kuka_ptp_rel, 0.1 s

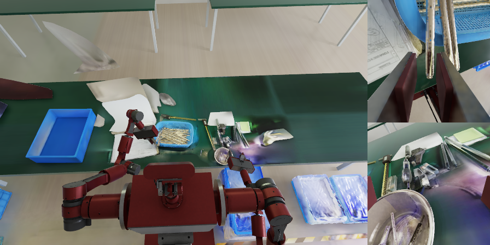R joints 69 -78 -76 -116 32 30 3, 384 -416 95, 93 1 -37, -11 -94 -31, 92. L joints -124 -107 107 -82 -25 121 -26, 495 161 106, -22 -37 -90, -13 -91 40, 16. Camera -165 -40 1320, 56 -2 -83, -4 -100 -1

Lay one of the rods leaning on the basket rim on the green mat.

L: PTP_REL {A1 0.35, A2 -0.02, A3 0.21, A4 0.13, A5 0.22, A6 -0.56, A7 0.18}
L: GRIP(15.0)
